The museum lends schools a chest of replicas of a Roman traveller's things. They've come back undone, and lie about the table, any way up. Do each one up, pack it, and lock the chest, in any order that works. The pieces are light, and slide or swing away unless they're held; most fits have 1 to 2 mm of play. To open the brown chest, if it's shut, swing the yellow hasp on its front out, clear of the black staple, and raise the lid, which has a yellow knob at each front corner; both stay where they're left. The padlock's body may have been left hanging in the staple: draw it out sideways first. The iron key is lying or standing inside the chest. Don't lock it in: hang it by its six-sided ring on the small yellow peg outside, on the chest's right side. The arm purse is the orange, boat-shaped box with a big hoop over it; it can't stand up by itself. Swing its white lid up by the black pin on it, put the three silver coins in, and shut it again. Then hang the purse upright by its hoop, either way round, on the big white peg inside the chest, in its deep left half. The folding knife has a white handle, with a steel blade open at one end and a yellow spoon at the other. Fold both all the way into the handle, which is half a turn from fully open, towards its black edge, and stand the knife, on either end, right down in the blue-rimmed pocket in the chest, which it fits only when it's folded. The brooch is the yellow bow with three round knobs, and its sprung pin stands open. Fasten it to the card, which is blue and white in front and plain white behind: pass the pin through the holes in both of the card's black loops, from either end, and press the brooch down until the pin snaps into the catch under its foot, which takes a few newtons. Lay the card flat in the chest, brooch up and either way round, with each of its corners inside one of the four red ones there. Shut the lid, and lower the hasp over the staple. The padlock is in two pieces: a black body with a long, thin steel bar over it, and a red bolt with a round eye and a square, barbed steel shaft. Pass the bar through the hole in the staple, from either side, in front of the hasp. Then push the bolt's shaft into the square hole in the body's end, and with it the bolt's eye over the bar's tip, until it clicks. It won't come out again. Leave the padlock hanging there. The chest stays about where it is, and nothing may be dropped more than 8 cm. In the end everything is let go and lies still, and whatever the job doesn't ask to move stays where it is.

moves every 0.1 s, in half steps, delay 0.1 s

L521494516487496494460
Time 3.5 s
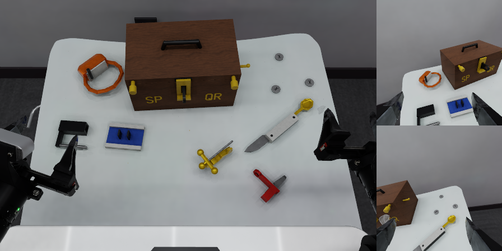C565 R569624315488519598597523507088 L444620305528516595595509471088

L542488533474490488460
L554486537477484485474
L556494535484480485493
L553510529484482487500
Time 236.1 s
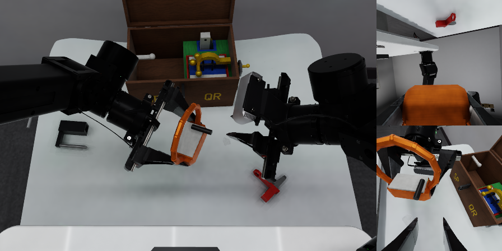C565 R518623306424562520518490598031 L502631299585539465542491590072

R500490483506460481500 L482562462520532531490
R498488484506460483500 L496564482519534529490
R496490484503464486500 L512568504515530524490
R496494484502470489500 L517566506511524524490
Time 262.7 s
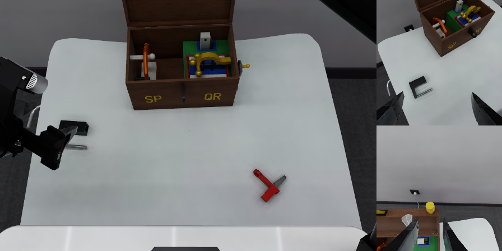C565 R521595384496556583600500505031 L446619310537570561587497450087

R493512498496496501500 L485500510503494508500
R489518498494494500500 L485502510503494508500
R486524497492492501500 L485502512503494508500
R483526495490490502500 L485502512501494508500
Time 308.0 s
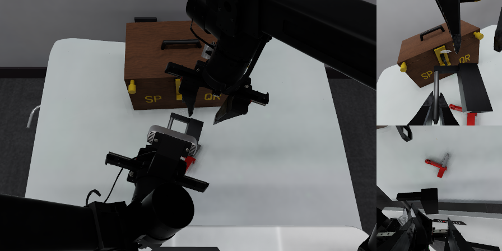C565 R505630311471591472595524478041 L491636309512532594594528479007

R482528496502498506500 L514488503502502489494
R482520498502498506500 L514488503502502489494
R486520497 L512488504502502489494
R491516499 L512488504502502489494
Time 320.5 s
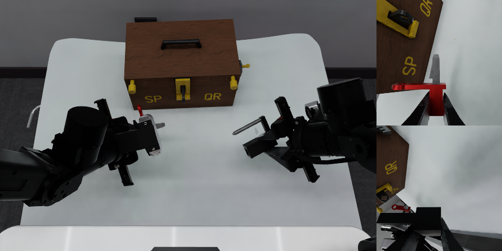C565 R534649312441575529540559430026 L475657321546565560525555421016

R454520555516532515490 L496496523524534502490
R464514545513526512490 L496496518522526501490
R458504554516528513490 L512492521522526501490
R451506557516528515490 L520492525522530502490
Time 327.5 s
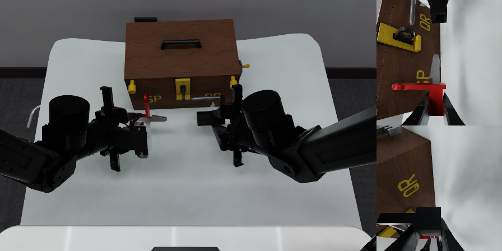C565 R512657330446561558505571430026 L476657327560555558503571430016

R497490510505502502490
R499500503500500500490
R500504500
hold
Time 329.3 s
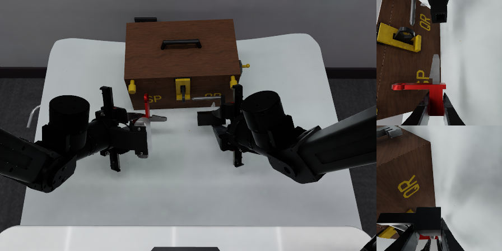C565 R513657330446561558505571430026 L476657327560555558503571430016

R498494505
R499496503
hold
hold
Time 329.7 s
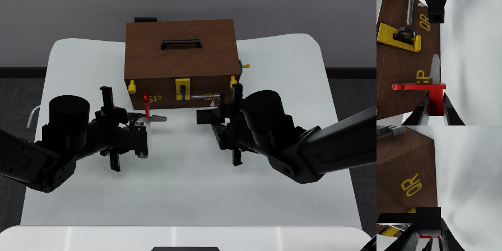C565 R512656330446560559504572430026 L476657327560555558503571430016

R492498501501502502490 L500500500499496503490
R484498502503504503490 L500500500498494507490
R477498502503506503490 L497500499499490509490
R476496505503506503490 L496500500497488510490
R472496506 L496500500497486510490
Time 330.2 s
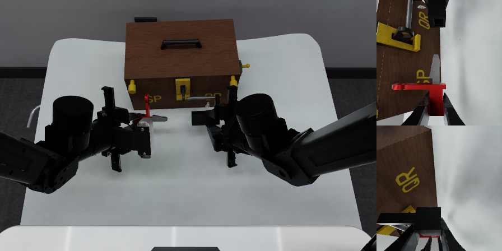C565 R508657330446559560502572431026 L476657327556557560502572430016

R472496504 L496500500496488508490
R480498503 L496500501498490505490
R485502501 L496500501500492504490
R490504502 L498500501499494503490
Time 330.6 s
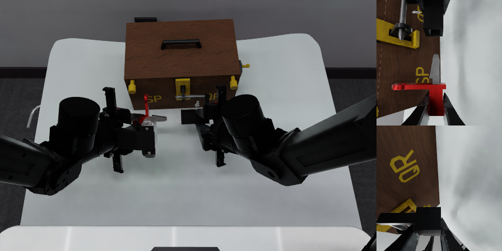C565 R504656330445558561501573432026 L476657327550560562503571430016

R488502502 L498498501499494503490
R488502502 L496498501499494503490
R488502502 L498498501499494503490
R488502502 L498498501499494503490
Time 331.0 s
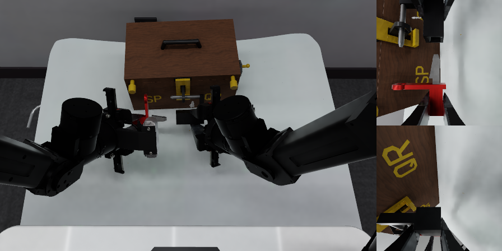C565 R500656330445558560501573432026 L476657327548561563503571430016

R492502503
L497498503
hold
hold
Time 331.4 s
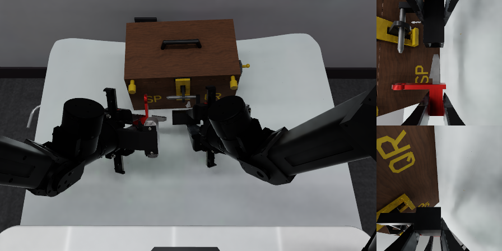C565 R499656330445558560501573432026 L476657327547561563503571429016

hold
hold
hold
hold
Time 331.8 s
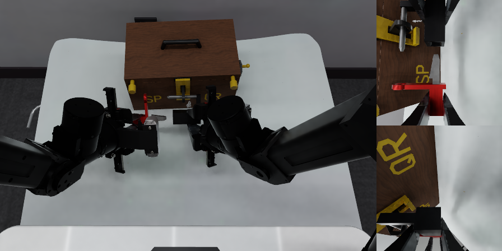C565 R500656330446558561501573431026 L476657327547561564504571429016

hold
hold
L507500502503502503490
L514500503506504504490
L517500506508506504490
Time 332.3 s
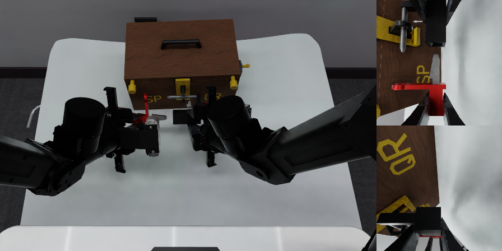C565 R500656330446558561501573431026 L477656327547561564503571430016

L518500508507506502490
L519498506507504502490
L520498503
L522500502
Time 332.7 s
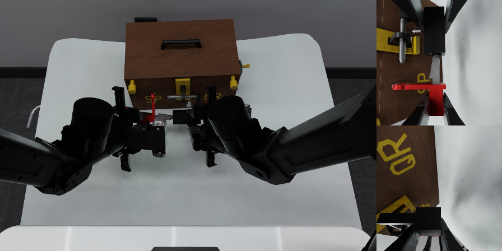C565 R500656330446558561501573431026 L480657328548560565500574432016

L523500504
L525500504
L527500503
L527502503
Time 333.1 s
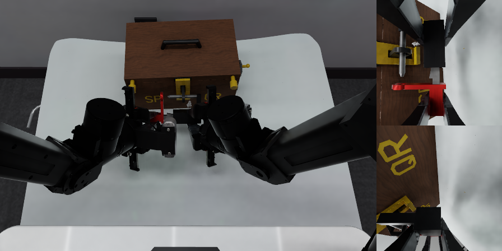C565 R500656330447558562501573432026 L485657328548559565499574433016

L527500503
L527500503
L527500503
L516500503
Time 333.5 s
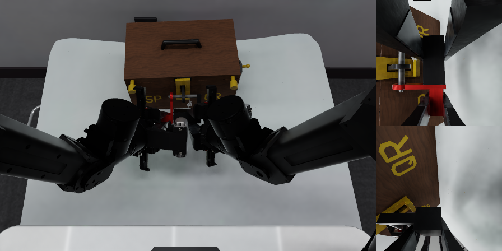C565 R500656330447558562501573432026 L489657329546560565500574433016

R497498497 L513500500
R497498497 L513498500
R496498495 L511498500
R496500495 L511498500
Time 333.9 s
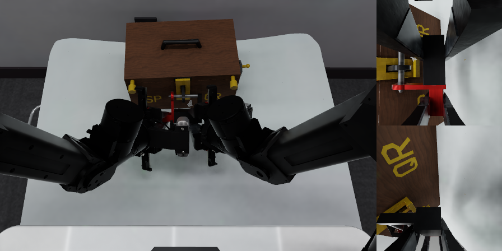C565 R500656331448558562501574432026 L489657329546560566501574433016

R497500497 L506498500
R497498497 L500498500
R496498495 L496498500
R497500497 L491498499
L487498500
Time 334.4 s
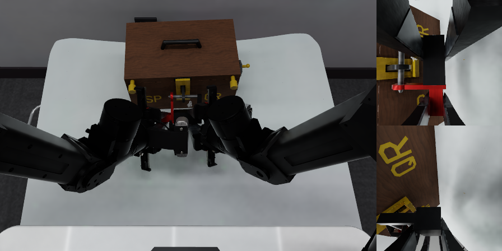C565 R500656330446559561501573431026 L489657328547560565500573432016

L486498503
L491498503
L494498502
R501498504 L495498504
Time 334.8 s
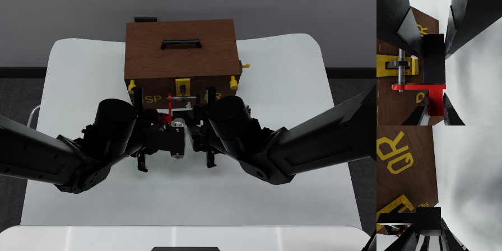C565 R499656330446559560501572431026 L488657328548560564499573432016

R503498503 L495498504
R503498503 L495498504
R501498504 L495498504
R501498504 L495498504
R503498503 L494498502
L496498501
R503500503 L496500501
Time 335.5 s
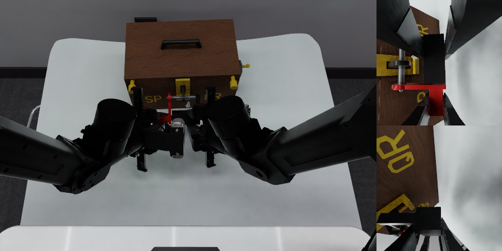C565 R499656330445558560501573431026 L488657328548559564499574433016

R503500503
R505500502
R505500502
R505500502
R505500502
R505500502
R505500502 L503500501
R505500502 L508500504
R503500503499502498517 L507500502500498500517
R502502499499500498517 L503502501497498499517
R499502498500500500512 L504504499497500499512
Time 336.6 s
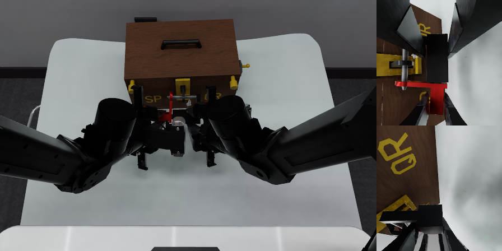C565 R500656330447558561501573431040 L487656329546559566500575434030

L507504495
L508504493
R497502497 L508504493
R497502497 L508504493
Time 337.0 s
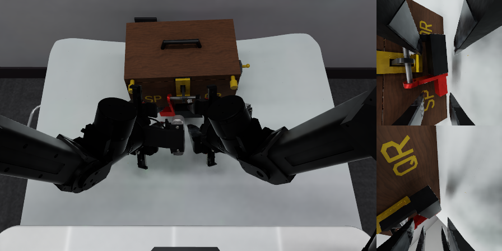C565 R500656330447558562500573432041 L487656329546558567501575434031

R513484478 L490488474
R530466459 L473470455
R536460455501492491518 L462460448493496492529
R539468460506486481518 L458464449487488488529
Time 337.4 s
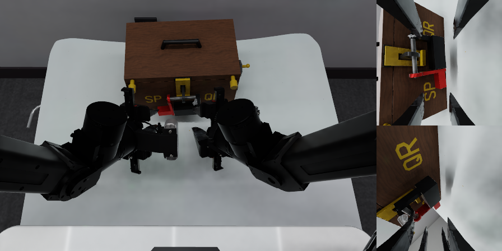C565 R504650325446557562501574433049 L483650324547557568503575434043

R526488473504488482510 L474484465486490492517
R530490478507484478500 L467486474485484488500
R542484476509478471500 L453478471481476484500
R532486482507482478500 L464482477484482487500
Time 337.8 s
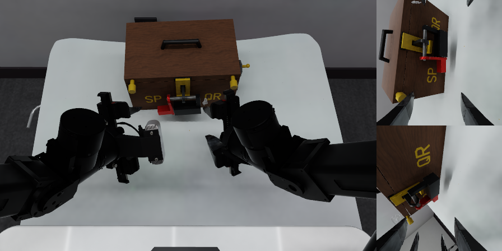C565 R511644321448560561516577438059 L475643319544557569517570431060

R535492481506480476500 L462486478484482485500
R545488477509478471500 L452480473481478484500
R536488482506482476500 L462482478484482485500
R538490482506480476500 L461486476482484485500
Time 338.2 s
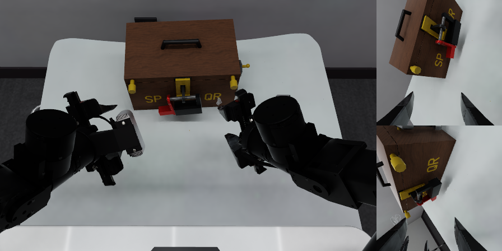C565 R518640319451563561532578446059 L467637317539557572534564431060

R547484478507478474500 L452480473479480482500
R540486481508480476500 L461482476482484485500
R542490480506478475500 L461482476481484484500
R550486479507476472500 L452474475480480482500
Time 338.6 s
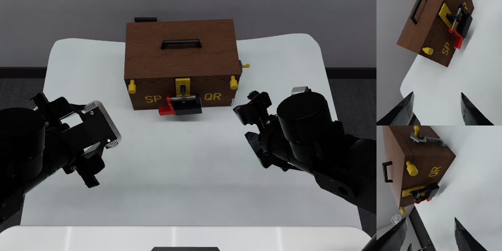C565 R526637317454566560548575454059 L458633314535560572549554431060

R540486481506480476500 L461476480485482482500
R540484481506478476500 L461480476483482483500
R551478481509476473500 L454474474480480480500
R539482484507480478500 L465476481485484482500
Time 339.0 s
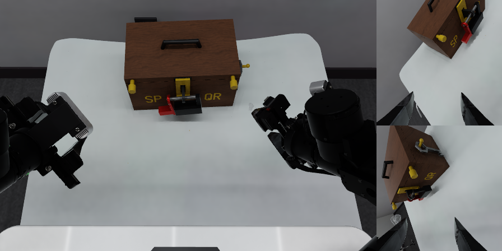C565 R536632314458568560563570465059 L447626311530561573565543437060

R540484481506478476500 L465480479482484481500
R551478481509474471500 L455474476482480479500
R539480485507480478500 L467476480486486484500
R538482482506478476500 L472480481484486480500
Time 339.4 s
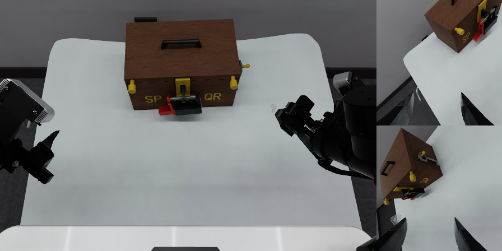C565 R545628312463570561576561477059 L438620309526563573577532445060

R550476479509474473500 L461478480480480475500
R536480487508478480500 L474482486487486481500
R534484483507476478500 L480486486486486480500
R545478483507474474500 L472484489483480477500
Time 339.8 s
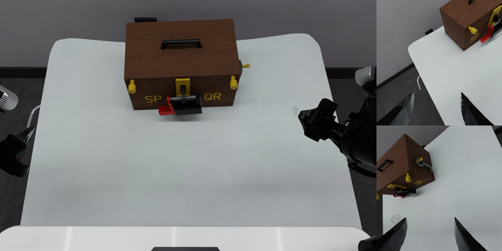C565 R554624310467571561586550488059 L431617307523566571587520454060

R558470483512470468500 L473492502481472473500
R553472482512466468500 L486508509481474471500
R526486484508474480500 L498510507488484479500
R521486488508474482500 L505500502496494489500
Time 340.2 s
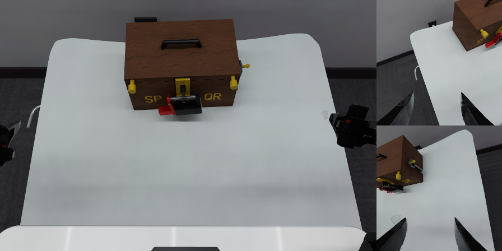C565 R565619308473572564594533503059 L425617309520571568595503468060

R526484490508476480500 L506496500
R523484492508478482500 L506498500
R515488494507476485500 L506498500
R514490497507478485500 L506498500
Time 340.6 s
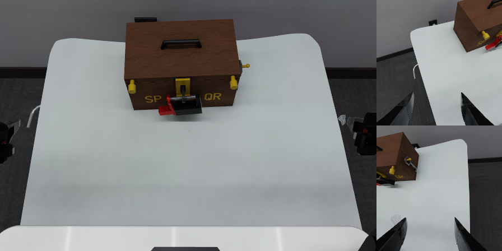C565 R572617307476573564597520514059 L425617309520570568595502470060

R510490498508480486500 L506498500
R506492498507482489500 L506498500
R500494500503486497500 L506498500
R497500503504486494500 L506498500
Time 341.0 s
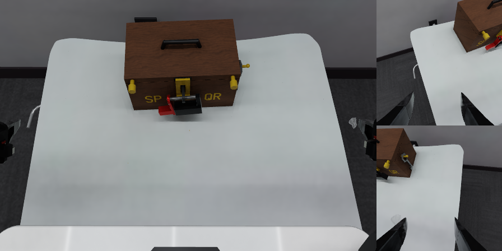C565 R575616307478572566597510522059 L425617309520570568595502470060

R496502508507484491500 L504498500
R498504511508482488500 L504500499
R500504513508484488500 L504500499
R496504508504490494500
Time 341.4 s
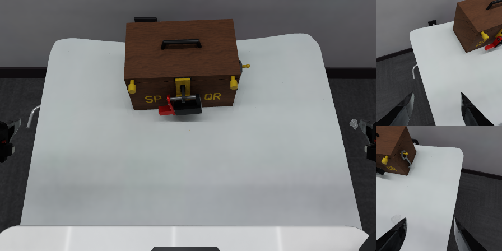C565 R576618308478571567595501530059 L426617309521570568595502469060

R495500504502494499500
R494500502
R494500502
R494500500
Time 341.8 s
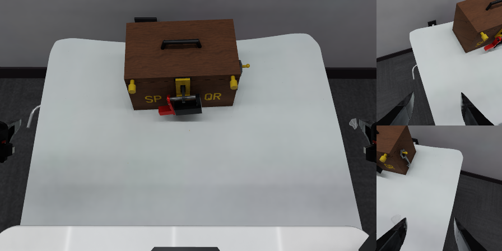C565 R576618308479571567595499531059 L426617309521570568595501469060

R494500500
R494500500
R494500500
R494500500
R494500500
R494500500
R494498500
R496498500
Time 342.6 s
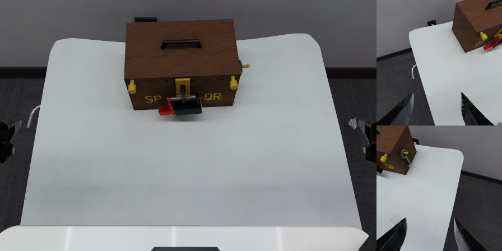C565 R576618308478571567595500532059 L426617309521570568595501469060

hold
hold
hold
hold
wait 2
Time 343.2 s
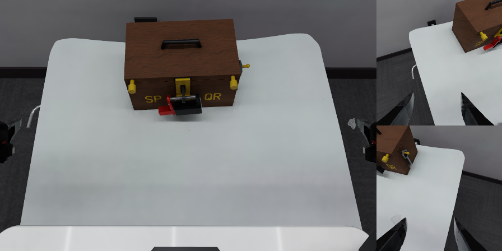C565 R575618308477571567595500532059 L426617309521570568595501469060

hold
hold
hold
hold
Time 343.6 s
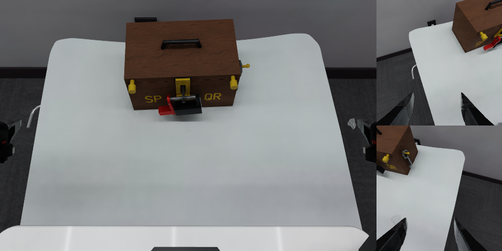C565 R575618308477571567595500532059 L426617309521570568595501469060

hold
hold
hold
hold
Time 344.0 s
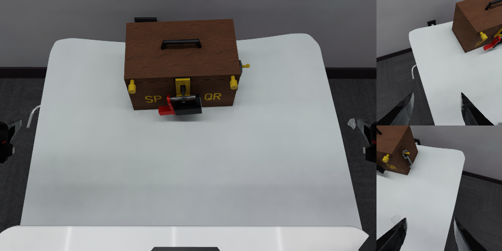C565 R575618308477571567595500532059 L426617309521570568595501469060

done
